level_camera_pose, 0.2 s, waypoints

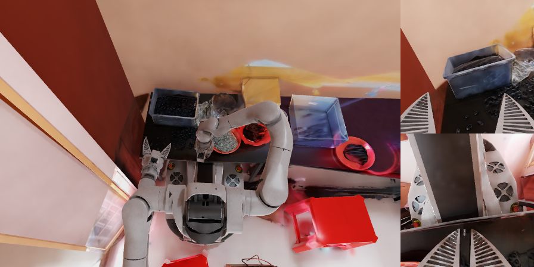R 20 1351 545, 0 100 0, -98 0 21, 15. L -225 1181 558, 4 38 93, 95 28 -16, 119. Camera 1383, 0 89 46, 100 0 0
R505838386500600500402500521015 L444795389504538593595528484119

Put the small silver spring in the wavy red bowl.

R505839386501600500402501521016
